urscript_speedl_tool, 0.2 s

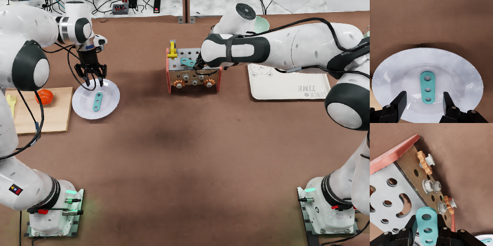R 35 857 697, -38 91 17, -39 0 -92, 34. L -435 969 681, -2 91 -41, 100 0 -6, 57. Camera 1049, -2 90 44, 100 2 0

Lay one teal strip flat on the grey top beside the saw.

speedl(in_tool([-0.003, 0.000, 0.000, 0.00, 0.00, 0.00]), a=5) # right
rq_move(255) # right
speedl(in_tool([0.000, 0.000, 0.000, 0.00, 0.00, 0.00]), a=5) # left
rq_move(89) # left
